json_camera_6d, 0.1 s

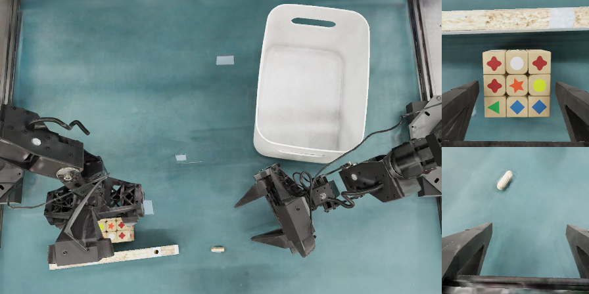R 48 138 753, -81 42 41, -45 -89 2, 61. L -198 136 731, 3 58 81, -100 9 -2, 61. Camera 810, -1 -22 -97
{"right": {"position": [0.048, 0.138, 0.753], "rotation": [-0.378, 0.171, -0.910, -0.450, -0.893, 0.020], "gripper": 0.061}, "left": {"position": [-0.198, 0.136, 0.731], "rotation": [0.086, 0.810, -0.580, -0.996, 0.090, -0.022], "gripper": 0.061}}

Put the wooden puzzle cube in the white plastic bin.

{"right": {"position": [0.047, 0.138, 0.753], "rotation": [-0.377, 0.171, -0.910, -0.451, -0.893, 0.019], "gripper": 0.061}, "left": {"position": [-0.199, 0.136, 0.734], "rotation": [0.083, 0.811, -0.579, -0.996, 0.089, -0.019], "gripper": 0.061}}
